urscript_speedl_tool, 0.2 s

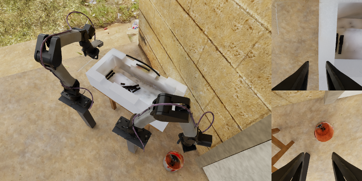R 296 1001 233, 14 99 2, 18 0 -98, 50. L -280 843 784, 13 97 21, 82 1 -57, 30. Camera 1401, 0 85 52, 100 0 0

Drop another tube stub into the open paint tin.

speedl(in_tool([0.006, -0.073, -0.100, 0.04, -0.03, -0.31]), a=5) # right
rq_move(110) # right
speedl(in_tool([0.001, -0.001, -0.002, 0.00, 0.00, 0.00]), a=5) # left
rq_move(170) # left
